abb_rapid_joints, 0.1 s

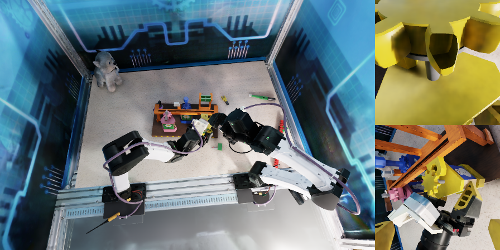R joints 46 46 48 -45 8 79, 194 -138 222, 61 43 -67, -33 -63 -70, 84. L joints -65 105 44 37 -24 -12, 256 -92 97, 71 -59 -38, -63 -78 2, 55. Camera -185 9 982, 46 -2 -89, -9 -100 -2
T_ROB_R: MoveAbsJ [45.7,45.7,48.4,-45.3,8.3,78.9], vmax, fine, tool0;
T_ROB_R: g_MoveTo 83.6;
T_ROB_L: MoveAbsJ [-65.3,105.4,44.0,37.0,-23.9,-12.0], vmax, fine, tool0;
T_ROB_L: g_MoveTo 54.6;

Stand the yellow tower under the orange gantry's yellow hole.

T_ROB_R: g_MoveTo 83.7;
T_ROB_L: MoveAbsJ [-64.8,105.8,44.8,36.7,-23.5,-11.8], vmax, fine, tool0;
T_ROB_L: g_MoveTo 14.0;
